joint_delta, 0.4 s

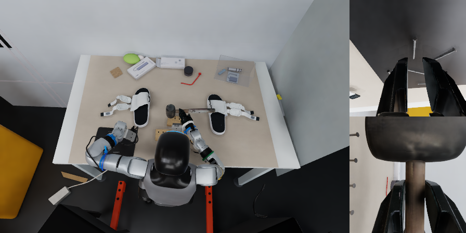R joints -31 -26 36 -9 -58 13 13, 369 -8 107, 84 53 -7, 6 3 100, 20. L joints -18 89 -31 -22 21 29 -77, 203 323 34, 2 32 -95, -100 9 0, 16. Camera -175 -16 1037, 48 3 -88, 10 -99 2

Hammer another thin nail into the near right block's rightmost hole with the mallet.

R500500500501500500500480 L501459468521540512518500
